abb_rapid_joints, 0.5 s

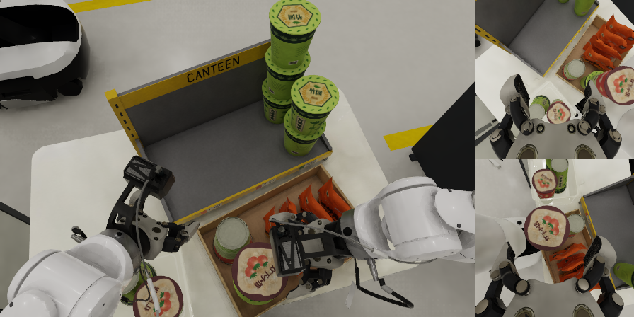R joints -34 -31 37 -136 -6 -10 63, 286 -40 287, 10 70 -71, 99 -15 0, 124. L joints 42 -33 -53 -130 16 16 -73, 412 126 314, 52 -48 -71, -67 -74 0, 103. Camera 196 63 897, 44 -13 -89, -28 -96 0
T_ROB_R: MoveAbsJ [-33.8,-31.5,37.3,-135.9,-5.7,-10.3,62.5], vmax, fine, tool0;
T_ROB_R: g_MoveTo 124.5;
T_ROB_L: MoveAbsJ [42.0,-32.7,-53.4,-129.9,16.2,16.3,-72.6], vmax, fine, tool0;
T_ROB_L: g_MoveTo 103.3;

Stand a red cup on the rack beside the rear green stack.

T_ROB_R: MoveAbsJ [-36.1,-33.7,36.7,-136.2,-8.5,-10.8,62.2], vmax, fine, tool0;
T_ROB_R: g_MoveTo 126.2;
T_ROB_L: g_MoveTo 104.0;
